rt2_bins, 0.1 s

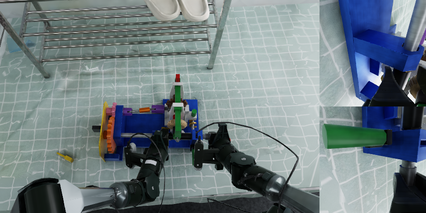R 259 -174 85, 66 12 -74, 75 -5 66, 20. L 266 -22 87, 80 -30 -52, 54 -3 84, 39. Camera -8 -1 899, 43 -1 -90, -5 -100 -1

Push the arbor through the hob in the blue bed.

0 128 130 128 129 128 129 255 128 128 128 128 128 128 151
